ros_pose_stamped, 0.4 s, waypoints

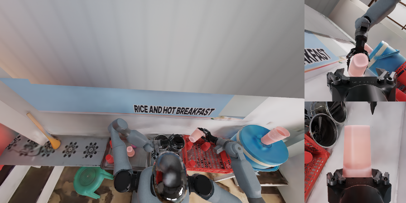R 398 -348 368, 69 46 -55, 46 31 83, 77. L 322 -196 358, 12 -96 27, -62 -28 -73, 88. Camera -77 78 1312, 65 0 -76, 3 -100 3
right_pose: {position: {x: 0.3977, y: -0.3481, z: 0.3683}, orientation: {x: 0.414, y: 0.778, z: 0.415, w: 0.225}}
right_gripper: {position: 0.0767}
left_pose: {position: {x: 0.3216, y: -0.1956, z: 0.3584}, orientation: {x: 0.247, y: -0.553, z: 0.762, w: 0.231}}
left_gripper: {position: 0.0884}

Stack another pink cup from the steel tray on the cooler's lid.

right_pose: {position: {x: 0.3908, y: -0.4476, z: 0.4369}, orientation: {x: 0.404, y: 0.776, z: 0.262, w: 0.407}}
right_gripper: {position: 0.0357}
left_pose: {position: {x: 0.3558, y: -0.0529, z: 0.2950}, orientation: {x: 0.417, y: -0.626, z: 0.615, w: 0.234}}
left_gripper: {position: 0.0886}
